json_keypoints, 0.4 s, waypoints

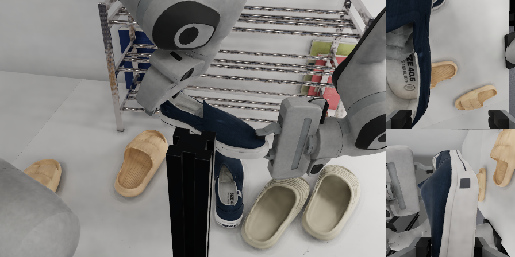R 309 -48 235, -28 96 1, -1 1 -100, 34. L 332 156 304, 3 44 -90, -94 33 13, 76. Camera -225 4 704, 76 12 -64, 16 -99 0
{"right": {"points": [342.2, -163.4, 233.9, 309.4, -48.3, 262.4, 308.9, -47.8, 208.0]}, "left": {"points": [328.8, 103.4, 411.5, 287.2, 171.5, 310.0, 376.6, 140.1, 297.3]}}

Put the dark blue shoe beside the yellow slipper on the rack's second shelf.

{"right": {"points": [350.9, -156.7, 271.4, 371.8, -38.2, 277.5, 373.2, -39.1, 257.6]}, "left": {"points": [341.4, 173.9, 393.0, 274.3, 210.0, 288.1, 370.0, 228.6, 279.0]}}
